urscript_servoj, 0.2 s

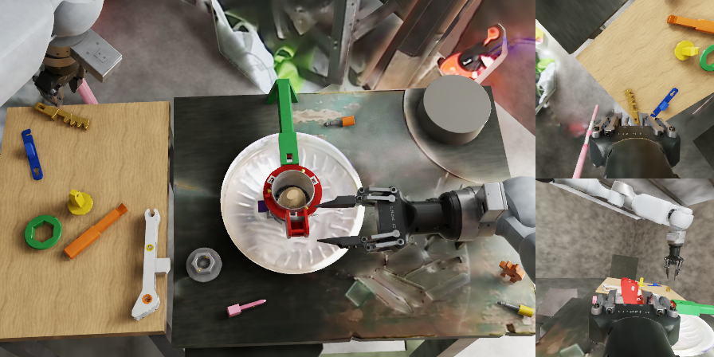R joints -25 60 -37 55 56 33 -75, 446 9 90, -14 99 1, 98 14 11, 48. L joints -23 -49 86 -56 7 -8 68, 637 431 76, 12 26 -96, -86 51 3, 34. Camera 92 60 959, 43 4 -90, 8 -100 0
servoj([-0.4392, 1.0406, -0.6507, 0.9512, 0.9750, 0.5824, -1.3145]) # right
rq_move(134) # right
servoj([-0.4048, -0.8567, 1.5035, -0.9797, 0.1169, -0.1435, 1.1867]) # left
rq_move(170) # left

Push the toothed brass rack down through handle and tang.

rq_move(133) # right
servoj([-0.3717, -0.8942, 1.5011, -0.8801, 0.0947, -0.1463, 1.1944]) # left
rq_move(173) # left
